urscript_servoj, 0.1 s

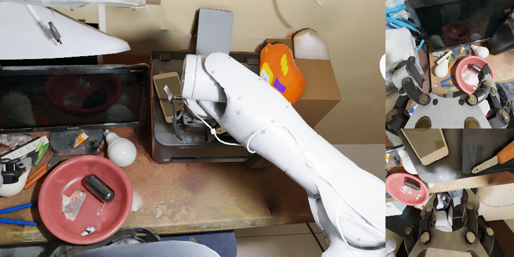R joints 27 -66 -17 -69 15 51 84, 522 -159 268, 9 -6 -99, -12 -99 5, 51. L joints 69 -54 -86 -135 56 21 -80, 461 244 305, 82 -12 -56, -15 -99 -1, 121. Camera 144 5 1037, 44 -18 -88, -8 -98 16
servoj([0.4658, -1.1558, -0.2934, -1.2121, 0.2659, 0.8947, 1.4722]) # right
rq_move(147) # right
servoj([1.2054, -0.9429, -1.5036, -2.3559, 0.9853, 0.3716, -1.3936]) # left
rq_move(0) # left

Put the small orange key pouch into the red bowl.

servoj([0.4781, -1.1268, -0.3211, -1.1803, 0.2689, 0.9642, 1.4603]) # right
